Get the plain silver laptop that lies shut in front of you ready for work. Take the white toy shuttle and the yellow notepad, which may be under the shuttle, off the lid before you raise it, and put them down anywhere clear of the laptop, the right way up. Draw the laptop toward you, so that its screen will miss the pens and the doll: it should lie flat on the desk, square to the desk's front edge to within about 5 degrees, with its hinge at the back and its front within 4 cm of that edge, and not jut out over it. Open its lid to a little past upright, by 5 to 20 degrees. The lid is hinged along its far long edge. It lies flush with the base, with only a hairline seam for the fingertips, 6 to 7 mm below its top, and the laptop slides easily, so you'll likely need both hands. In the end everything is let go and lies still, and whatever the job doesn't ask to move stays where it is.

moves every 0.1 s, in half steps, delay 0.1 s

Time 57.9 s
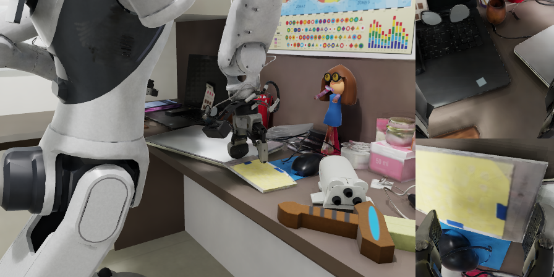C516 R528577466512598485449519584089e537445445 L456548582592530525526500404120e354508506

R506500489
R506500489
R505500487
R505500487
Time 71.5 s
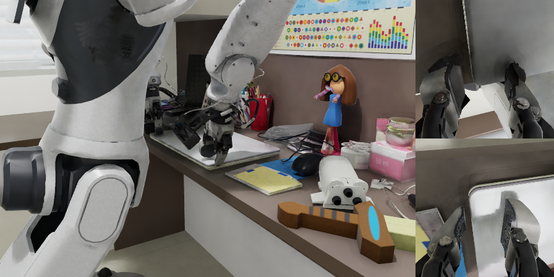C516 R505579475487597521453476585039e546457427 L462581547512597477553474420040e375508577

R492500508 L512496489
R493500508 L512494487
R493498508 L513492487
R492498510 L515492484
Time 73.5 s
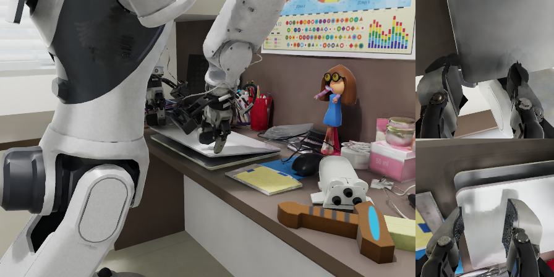C516 R504572476488597520453477585042e544451424 L464573545512597478554475420044e378507580

R495498505 L507492494
R495498505 L507494492
R495498505 L507494492
R495498505 L507494494
R495498505 L507494494
R495498505 L507494494
R495498505 L507494494
R497494497505498503513 L495496507
R500492490508498507513 L486500519
R502502489517500513524 L476502532495504485490
R500512498526502517517 L476504538490504474485
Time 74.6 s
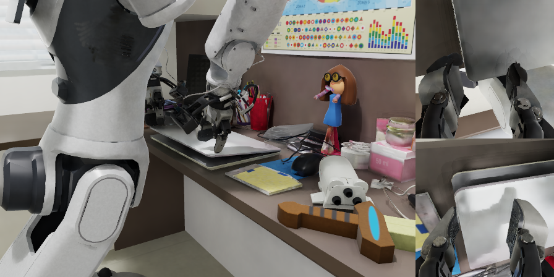C516 R503570477483595526453470583056e544452420 L463572546515596475552471420040e374504578

R501518494529504520510 L467510544485502470472
R502518491529502520500 L463514547482502467479
R496512501527502519500 L467520544482500467478
R487506515525504519500 L475522536484500467487
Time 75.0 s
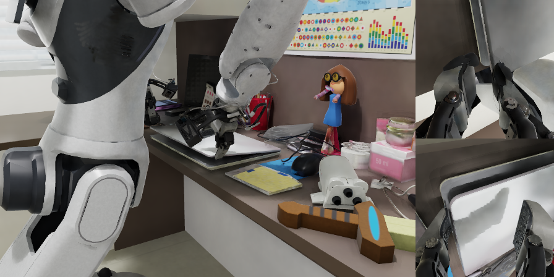C516 R503572477471584546458445573069e545457409 L458573553535586463538451422009e359496567

R498498517514504515500 L487520523485500470500
R508488517506506511500 L495516513486500472500
R514474515504510509500 L505512497489500478500
R514462515505512511500 L512510487492500483500
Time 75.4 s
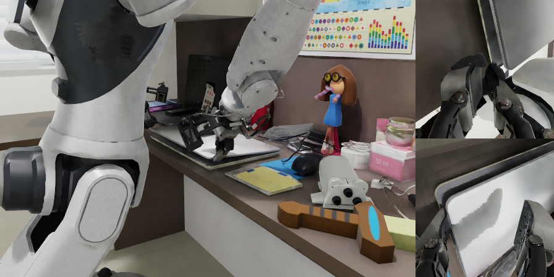C516 R503572478465577553467437570071e545461404 L455576556551572454524436427000e354498557

R513454513505514513493 L524506470496500491500
R513450513505514515493 L531506463
R516448515506514517491 L535502453
R518448517504514518493e478492456 L535502453
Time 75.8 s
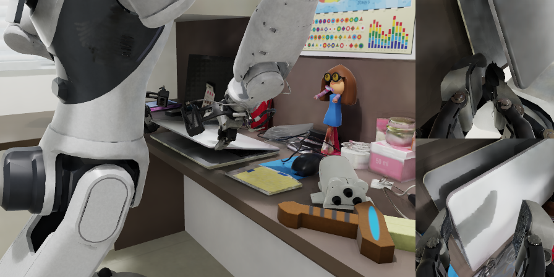C516 R505564480462572557480433572066e542458397 L459578550555569452522433429000e355501556

R520452516503514516492e479496460 L527504465
R520456516505514513494 L520504479
R519460514505512513493 L514502491
R521462514503512516495 L508502500
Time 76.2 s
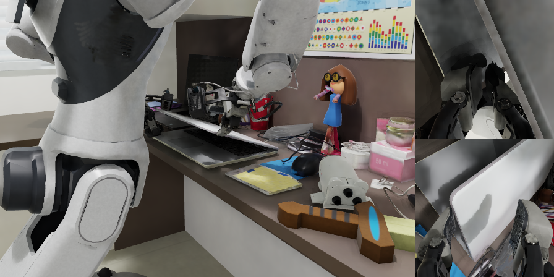C516 R509556481459567562495431572060e538457390 L463580544555568452521433429000e356504556

R524460515504512518493 L503504505
R525456519504514518494 L500508508
R531448522502516520491 L500508508
R534442525501516524492 L499506506
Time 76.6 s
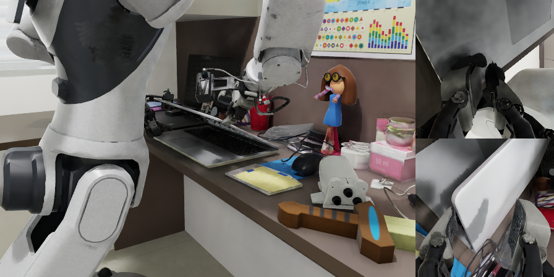C516 R513551483457563565508431572057e536456387 L463580544555567451520432430000e356505556

R539440528499518523489 L499506506
R541442530497522523492 L499506506
R545446529499526523490 L499506506
R548452530499530523492 L499508506
